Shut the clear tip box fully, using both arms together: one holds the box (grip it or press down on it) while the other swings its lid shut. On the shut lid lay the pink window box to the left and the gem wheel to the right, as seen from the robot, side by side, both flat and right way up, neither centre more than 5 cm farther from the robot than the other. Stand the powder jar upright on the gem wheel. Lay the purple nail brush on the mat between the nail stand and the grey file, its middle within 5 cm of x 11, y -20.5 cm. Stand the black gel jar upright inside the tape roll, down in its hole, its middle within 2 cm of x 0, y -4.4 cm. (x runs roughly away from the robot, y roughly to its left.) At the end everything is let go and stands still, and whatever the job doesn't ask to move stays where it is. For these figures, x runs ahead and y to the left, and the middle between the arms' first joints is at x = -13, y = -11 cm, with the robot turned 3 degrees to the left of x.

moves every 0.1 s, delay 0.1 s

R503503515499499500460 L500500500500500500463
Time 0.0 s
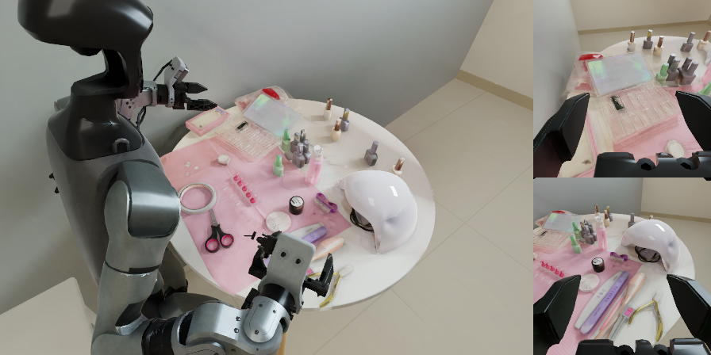C548 R517615318540528587590507457082e455614279 L465618429587531538541495409082e407629385

R505506529498498500460 L500500500500500500463
R506508539497498501460 L500500500500500500477
R504507529497498501471 L500500500500500500495
R502507530497498501484
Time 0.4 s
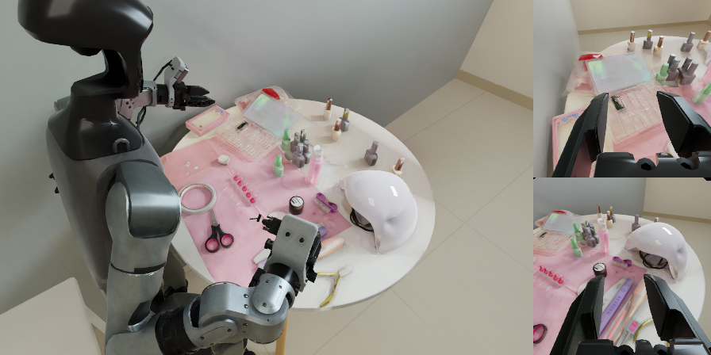C548 R518616328538529588591506458031e459616280 L465618429587531538541495409045e407629385

R502508533497498501495
R502509541496497501500
R501508529497498501500
R498509530496498501500 L503505504497500501500e496496506
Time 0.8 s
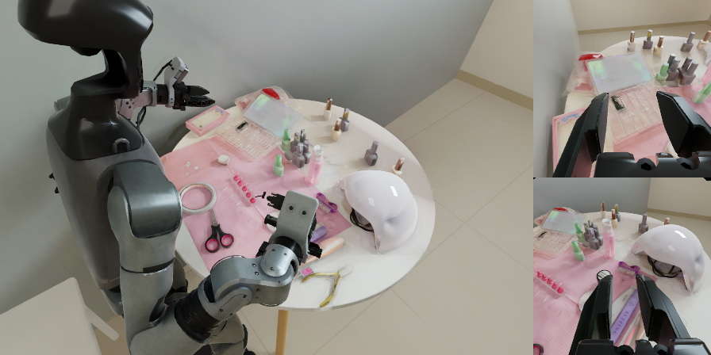C548 R519618339536532588592506461021e465618283 L465618429587531538541495409045e407628386

R497509534496498501500e519503508 L506509509494499503500e499495511
R495509541496497501500e524504513 L508513510492500503500
R495508530497497502500 L507510507493500502500
R491507532498497502500 L506511507493499503500
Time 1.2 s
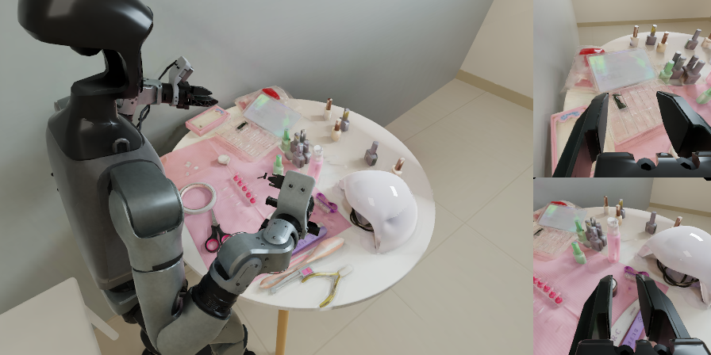C548 R519621350535536587592504462021e472620287 L466621432586535537542491410045e407627388

R491508535496497501500 L507510509493499503500
R489508542496496501500 L507513511492499504500
R492508529496498501500 L505511509494499503500
R490510528495498501500 L505510510494499503500
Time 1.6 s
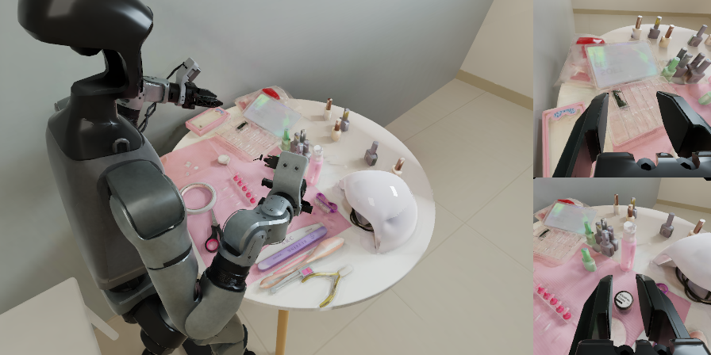C548 R516623364530539587594505465021e478623296 L469625436584542534544484411045e411626392

R489510532495498501500 L505511512493499504500
R487509539495497500500 L506512514492499504500
R490509528495498501500e513500521 L504510509494499503500
R489509528494498500500e512498522 L505510509494499503500
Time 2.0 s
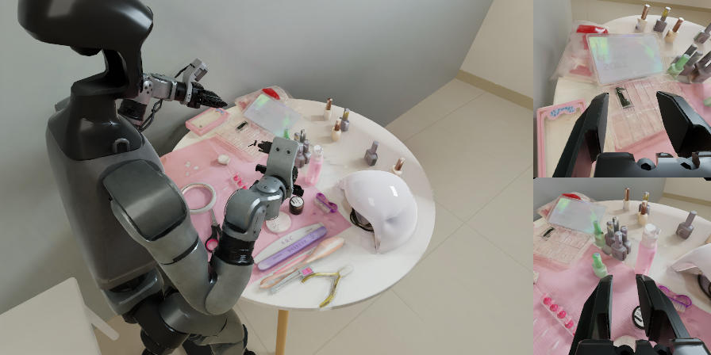C548 R513626373529543586594504466021e482624304 L471629439582547531545479413045e413624395

R483509533495496501500 L506509511494498503500
R479509540495495501500 L507512513493498504500
R485508528495496501500 L504509510495499503500e501491511
R487507527494498500500 L504509511495499503500e501490512
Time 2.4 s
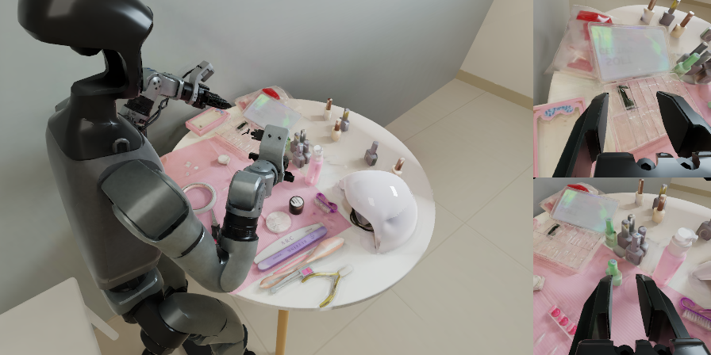C548 R508629384525548584595505469021e484624313 L473633442580553529548474416045e416622398

R485508530494498500500 L508507510493500502500
R480508537494496500500 L510510511491499503500
R487507526494497498500 L507507509494499502500
R485507526494497498500 L506508509494499502500
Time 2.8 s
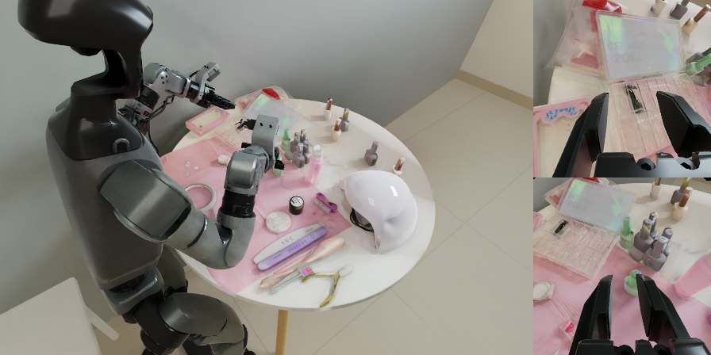C548 R503633394522554581596505471021e483623323 L475637446577559525550469419045e418619402

R483508530494497499500 L506508511494499503500
R479509537494496499500 L507509514492498504500
R486506527495497498500 L504507510494499503500
R485507526495497498500 L503506508496499502500
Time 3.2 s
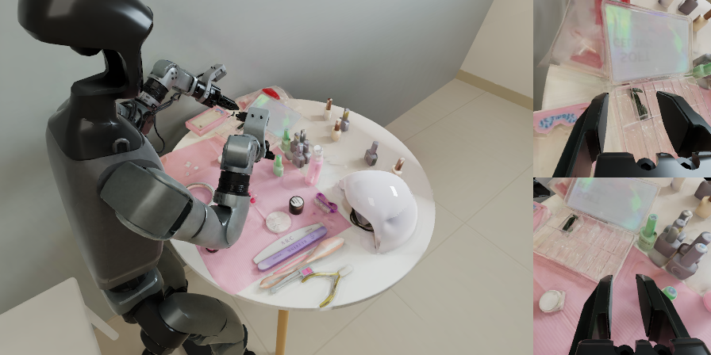C548 R497637404519561577596504473021e481621332 L477641449575563520552463423045e421615405

R483508530495497498500 L504504507
R479510536494496499500e497482529 L506502508499499500500
R486507527495497498500e500485521 L505500507
R484511526495497500500 L505500506
